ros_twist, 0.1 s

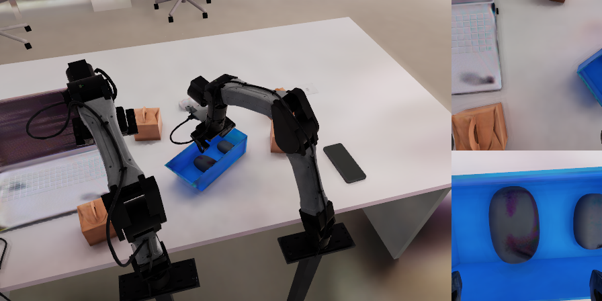R 365 -3 128, 17 10 -98, 54 -84 1, 91. L 275 277 314, 48 0 -88, 2 -100 1, 98. Camera -430 149 938, 67 -17 -73, -25 -97 -1

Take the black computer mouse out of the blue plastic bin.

right_twist: {linear: {x: 0.004, y: 0.013, z: -0.022}, angular: {x: -0.02, y: 0.05, z: 0.02}}
right_gripper: {position: 0.090}
left_twist: {linear: {x: 0.000, y: 0.000, z: 0.000}, angular: {x: 0.00, y: 0.00, z: 0.00}}
left_gripper: {position: 0.098}
